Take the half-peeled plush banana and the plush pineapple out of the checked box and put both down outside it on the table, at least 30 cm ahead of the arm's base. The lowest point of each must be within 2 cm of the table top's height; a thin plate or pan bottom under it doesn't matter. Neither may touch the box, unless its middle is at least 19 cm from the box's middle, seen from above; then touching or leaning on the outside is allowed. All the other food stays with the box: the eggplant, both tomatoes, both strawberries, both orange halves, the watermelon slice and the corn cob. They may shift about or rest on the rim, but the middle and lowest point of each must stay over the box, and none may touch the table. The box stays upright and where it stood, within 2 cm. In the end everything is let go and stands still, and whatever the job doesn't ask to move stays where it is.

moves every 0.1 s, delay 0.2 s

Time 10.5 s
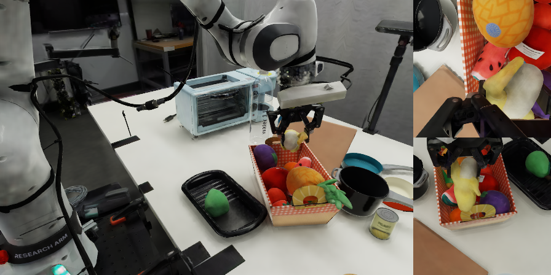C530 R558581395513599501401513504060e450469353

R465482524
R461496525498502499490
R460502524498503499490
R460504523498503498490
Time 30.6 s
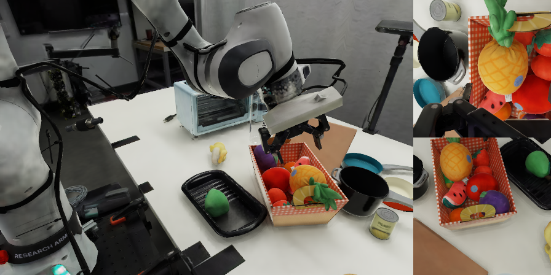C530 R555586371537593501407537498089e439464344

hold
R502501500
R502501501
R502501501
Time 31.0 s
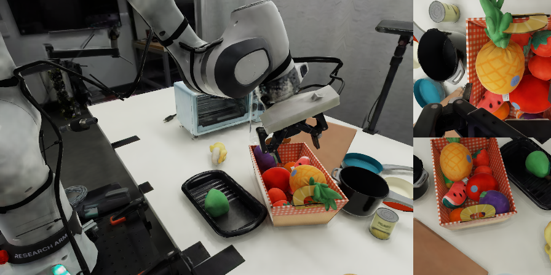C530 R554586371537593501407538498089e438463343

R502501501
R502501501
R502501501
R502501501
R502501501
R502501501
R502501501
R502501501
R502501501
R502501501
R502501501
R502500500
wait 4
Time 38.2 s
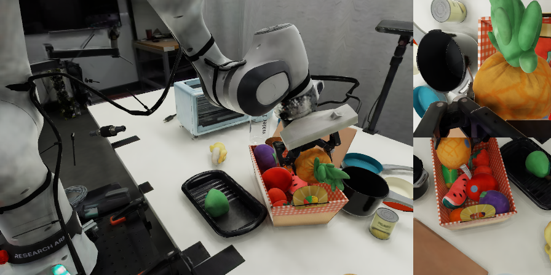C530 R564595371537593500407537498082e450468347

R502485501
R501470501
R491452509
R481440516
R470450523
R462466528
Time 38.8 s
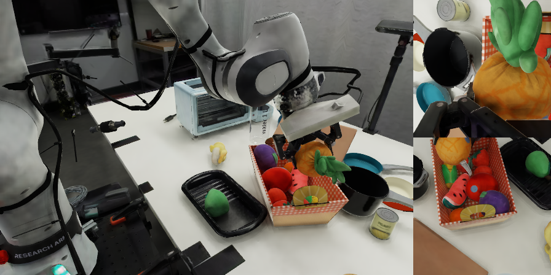C530 R563587373537593501407537497082e445466346

R456484529
R466495519
R467500518
R467500519499501501490
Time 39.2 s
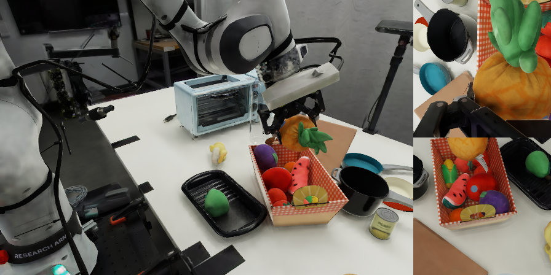C530 R553578382537593502407537496082e435463343

R463499523499500502490
R471498519
R470496520499500502490
R468497521499499503490
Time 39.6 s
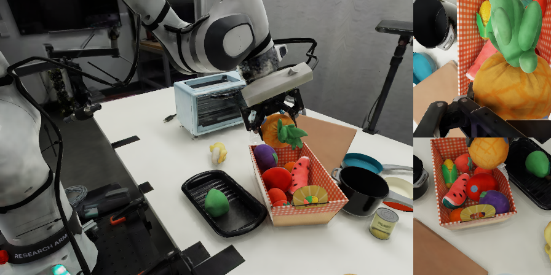C530 R543579389534594502406534495082e430462343

R463497525499499504490
R470497521499500503490
R469497523500500503490
R467498524500499504490
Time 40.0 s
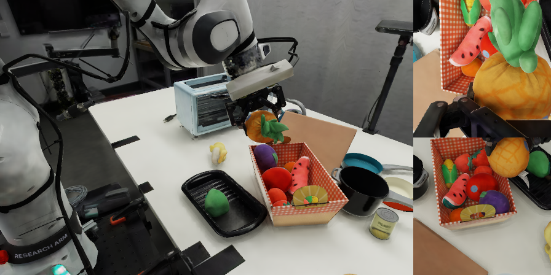C530 R533579397530595501405530491081e426461342

R463498527500499505490
R471498521500500504490
R470497522500500503490
R469497523500500504490
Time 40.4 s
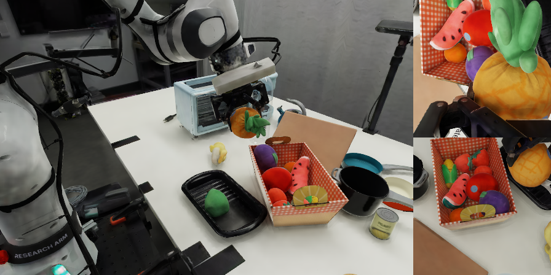C530 R525579403526597502404526487081e424461342

R463498527500499504490
R471497522500500503490
R470497523500500503490
R469497524500500504490
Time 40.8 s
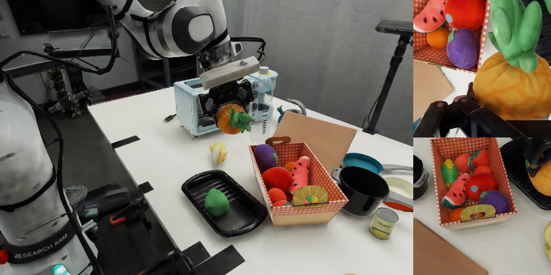C530 R516580410522598502404522484081e422461342

R464497528500499505490
R472497523500500503490
R472496524500500503490
R471496526499500504490
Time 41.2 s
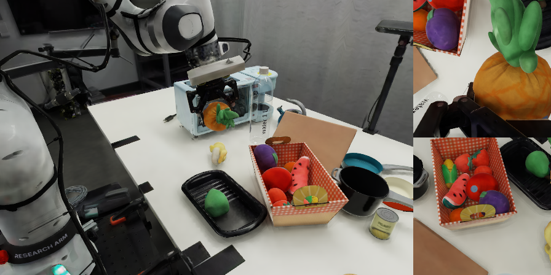C530 R506580417517599502403517481081e420461342

R467496530499500505490
R475495525500500503490
R475495528500500503490
R473496529500500504490
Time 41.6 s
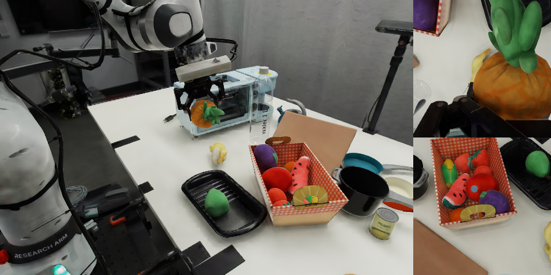C530 R496580424513599502403513477081e419461343

R468496532499500505490
R476497528499500504490
R476498530499500504490
R475499532499500505490
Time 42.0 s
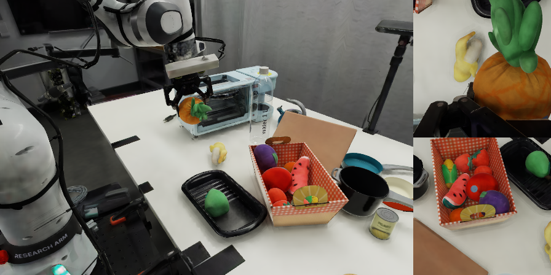C530 R487580430509600501404509474081e418461344

R470501536499500506490
R477501531499501504490
R476505532499501504490
R475509533499501504490
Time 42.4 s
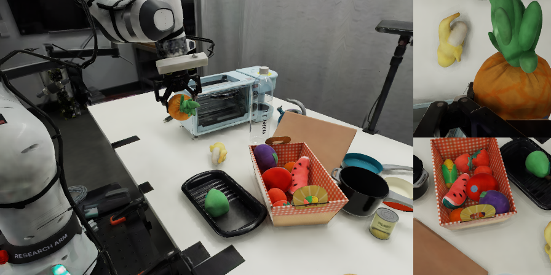C530 R478579437504600501404504471081e419461346

R470512536499501504490
R478510531499502503490
R483520527499502502490
R488530524500503501490
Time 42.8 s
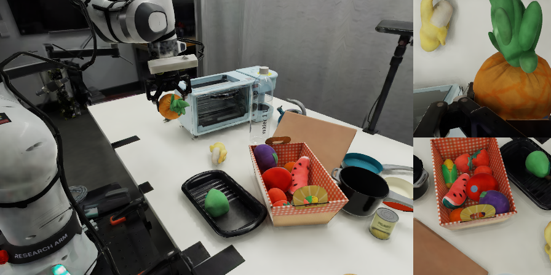C530 R468582444501600500405501469081e421461350

R489540525500503500490
R494533523501503500490
R499538520501503499490
R504542516502503498490
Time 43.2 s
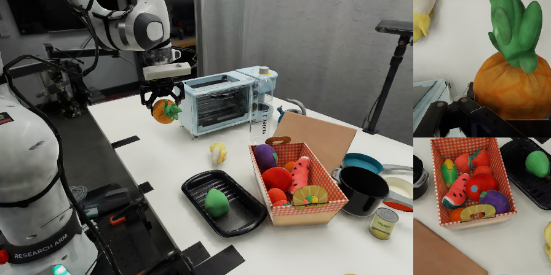C530 R464590447498600499405498469081e424463354

R507548515502503497490
R506540512502502497490
R506540511501502497490
R506537510501502497490
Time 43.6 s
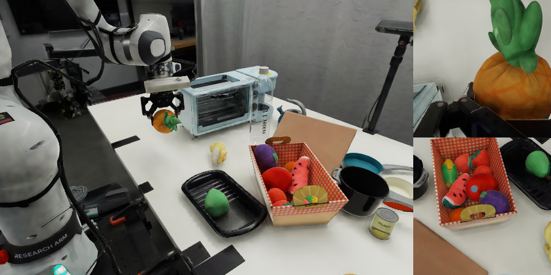C530 R463601449497600499405497470081e429465361

R507535510502502497490
R507533510502502497490
R507530509502502497490
R506522509502502497490
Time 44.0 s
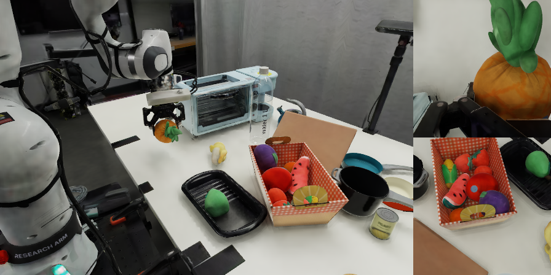C530 R463610449497600499405497470081e434468366

R505518509502502497490
R505515509502502497490
R505515509502502497490
R506515509502502497490
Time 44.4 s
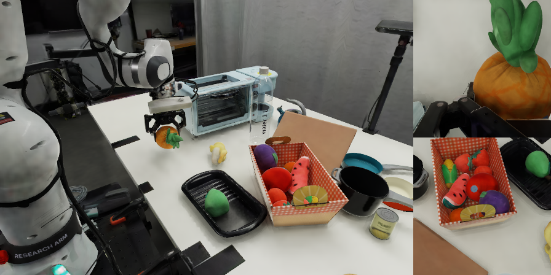C530 R463615449497600499405497470081e436469369

R506516509502501497490
R506517509502501497490
R505515509502502497490
R505512509502502497490
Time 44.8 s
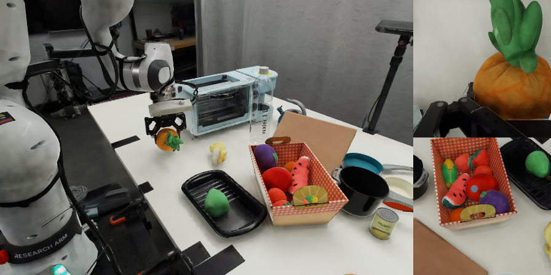C530 R463618449498600499405497470081e438471371

R505508510502502497490
R505506510502502497490
R506505510502501497490
R506505510502501497490
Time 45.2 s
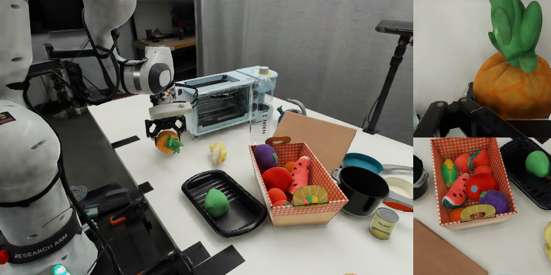C530 R463619449497600499405497470081e438471372

R504505508
R503504506
R502503504
R501501503
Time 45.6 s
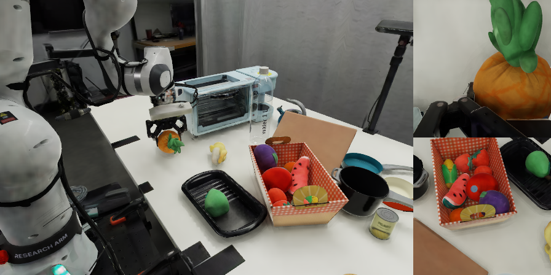C530 R464620450500600500404500471081e439472373

hold
hold
hold
hold
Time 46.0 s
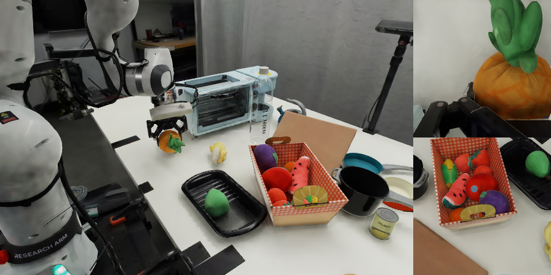C530 R465620451500600501404500471081e439472373

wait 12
R500500498499500500514
R500500498499500500507
R500500498500500500507
hold
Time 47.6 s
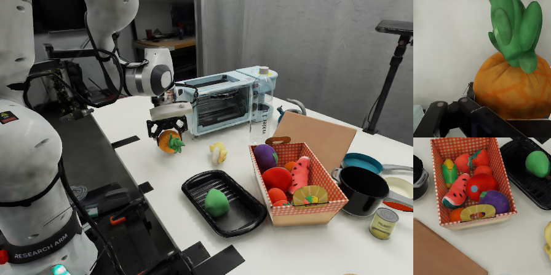C530 R465620451500600500404500471086e439472374

hold
hold
hold
R501498500
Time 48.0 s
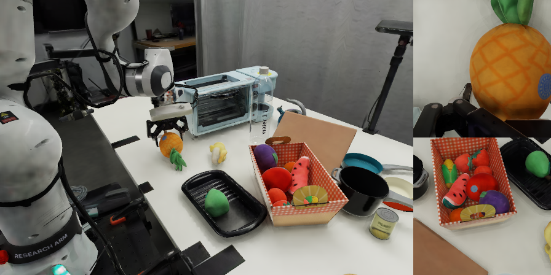C530 R465621451500600500404500471088e439472374

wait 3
R501483500
R501468500
R500449499
R498436497
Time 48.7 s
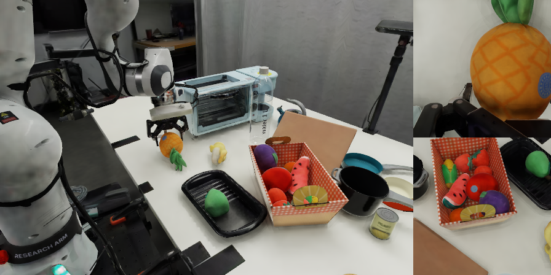C530 R465619452501600501404501471088e438471372

R496428496
R495426495
R495431496
R495438497
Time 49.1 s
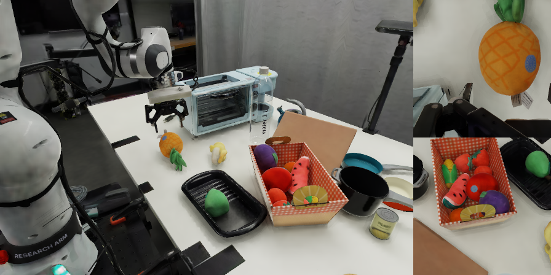C530 R466598452503600501404503472088e430465362

R495458498499499503500
R495477499499499503500
R495491500499499504500
R495498501499499504500
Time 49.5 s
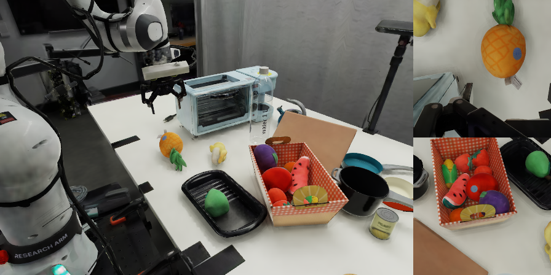C530 R466586451504600501404504472088e424463355

R495500502499499504500
R495499502499499504500
R496499503499500503500
R498499504
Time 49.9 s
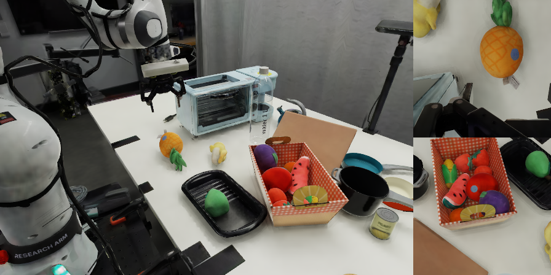C530 R465585450502600500404502471088e423462354

R499500504
R500501503
R500502502
R500502501
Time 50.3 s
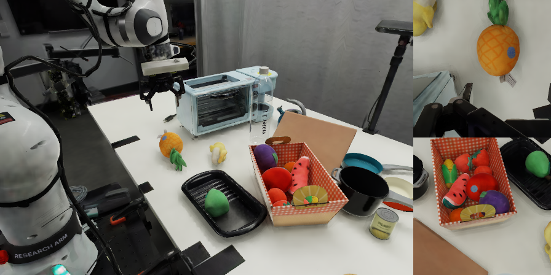C530 R465585451501600500404501471088e423462354

hold
hold
hold
hold
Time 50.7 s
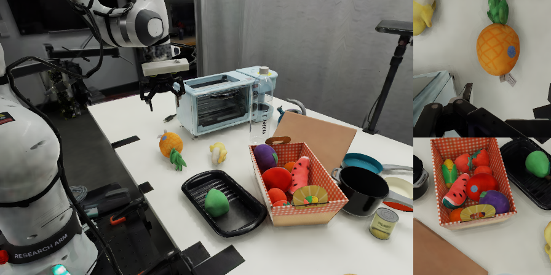C530 R465585451500600500404500471088e424463355

hold
hold
hold
hold
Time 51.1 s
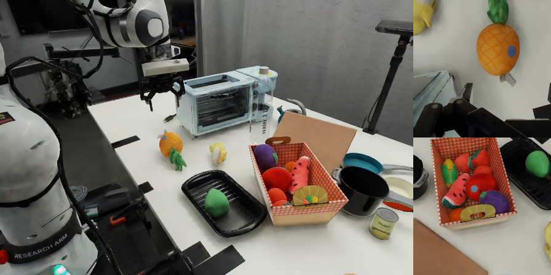C530 R465585451500600500404500471088e424463355

hold
hold
hold
hold
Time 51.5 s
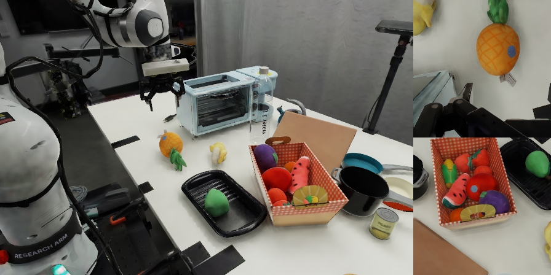C530 R465585451500600500404500471088e424463355

hold
hold
hold
hold
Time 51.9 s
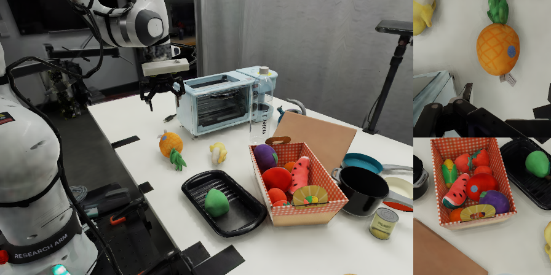C530 R465585451500600500404500471088e424463355

done
